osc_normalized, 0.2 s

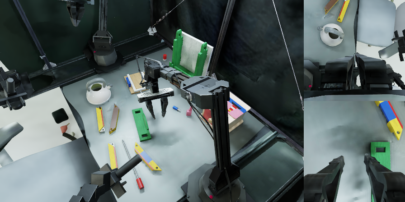R -9 -114 98, -16 -46 -87, -95 31 1, 32. L -142 312 371, -35 -36 -86, -92 -5 39, 0. Camera -311 -529 794, 35 55 -76, 84 -55 -1

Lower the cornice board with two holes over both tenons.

[-0.053, 0.133, -0.072, -0.031, -0.001, -0.003, -0.04, 0.001, 0.002, -0.001, 0.007, 0.009, 0.007, 1.00]
